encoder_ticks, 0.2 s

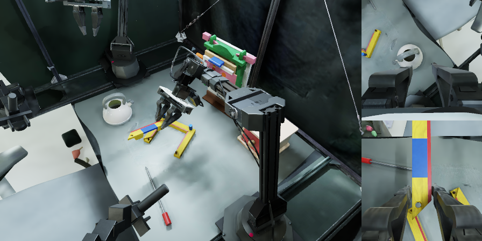R joints -9 21 -7 39 91 76, -84 -49 169, -66 -15 -74, -8 99 -13, 26. L joints -41 -38 10 -2 89 -3, -150 303 362, -34 -34 -88, -76 64 4, 28. Camera -311 -529 794, 35 55 -76, 84 -55 -1
1951,2288,1974,2488,3087,2912,26,1581,1615,2163,2028,3061,2011,28

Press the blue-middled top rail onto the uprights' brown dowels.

1903,2270,1951,2544,3091,3004,0,1581,1615,2163,2028,3061,2011,28
